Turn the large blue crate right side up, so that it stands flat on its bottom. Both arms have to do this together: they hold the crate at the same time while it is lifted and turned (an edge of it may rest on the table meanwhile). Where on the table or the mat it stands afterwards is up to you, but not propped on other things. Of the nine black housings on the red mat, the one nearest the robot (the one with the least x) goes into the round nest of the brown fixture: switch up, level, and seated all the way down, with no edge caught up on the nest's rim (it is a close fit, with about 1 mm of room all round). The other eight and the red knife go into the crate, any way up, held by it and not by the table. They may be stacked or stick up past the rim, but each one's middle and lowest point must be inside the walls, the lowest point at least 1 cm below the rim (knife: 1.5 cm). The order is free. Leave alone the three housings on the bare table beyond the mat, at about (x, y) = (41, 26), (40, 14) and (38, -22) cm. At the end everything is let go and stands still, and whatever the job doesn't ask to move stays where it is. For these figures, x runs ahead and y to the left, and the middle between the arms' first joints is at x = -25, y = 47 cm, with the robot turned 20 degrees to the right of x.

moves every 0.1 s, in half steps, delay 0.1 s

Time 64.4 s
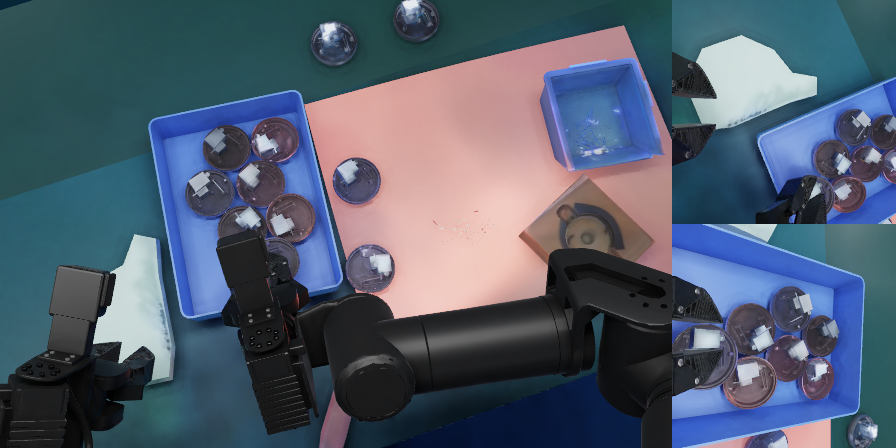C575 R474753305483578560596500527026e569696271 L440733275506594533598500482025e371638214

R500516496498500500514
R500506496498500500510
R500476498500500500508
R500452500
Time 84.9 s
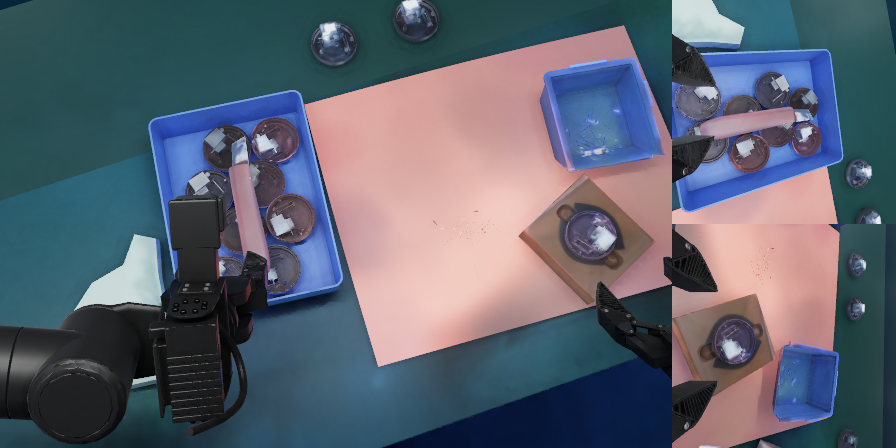C575 R583738300474567570594500535080e631636200 L466730301498585553600500503047e384658258

hold
hold
hold
hold
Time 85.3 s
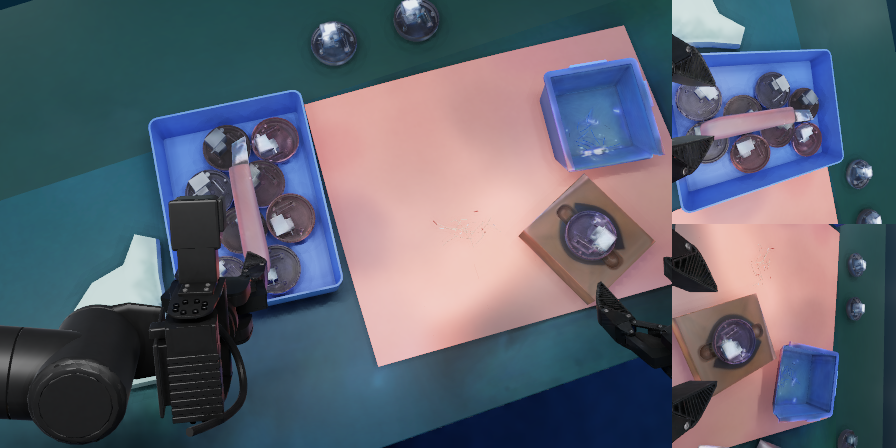C575 R583738300474567570594500535080e631636200 L466730301498585553600500503047e384658258

hold
hold
hold
hold
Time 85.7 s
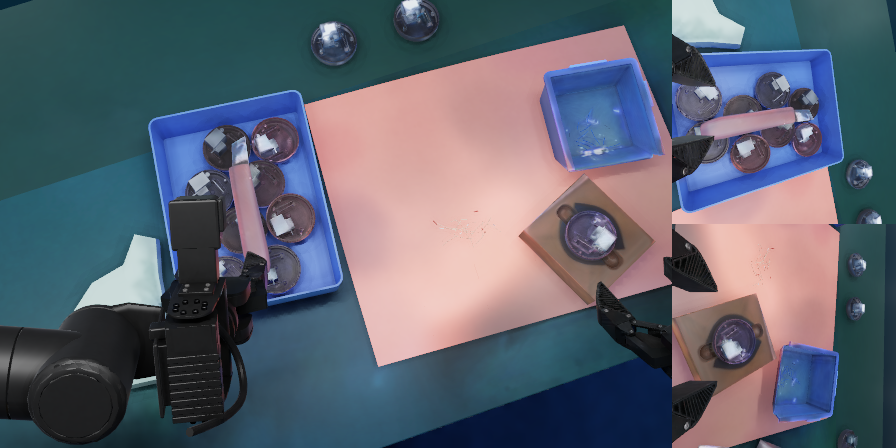C575 R583738300474567570594500535080e631636200 L466730301498585553600500503047e384658258

hold
hold
hold
hold
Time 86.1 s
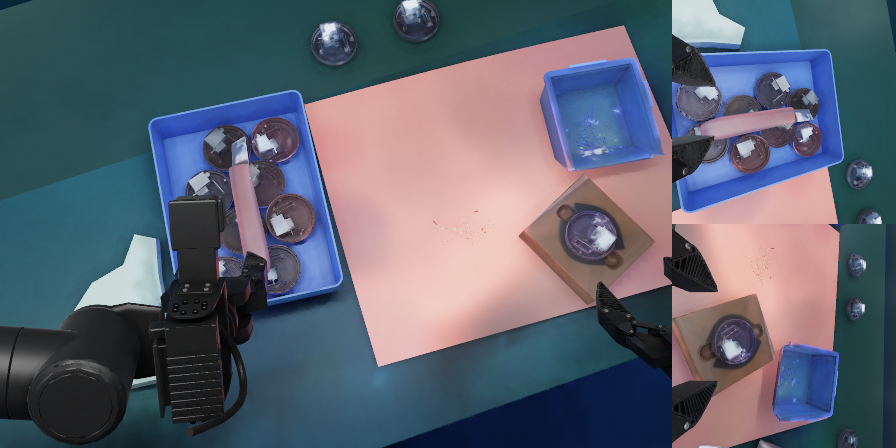C575 R583738300474567570594500535080e631636200 L466730301498585553600500504047e384658258

done
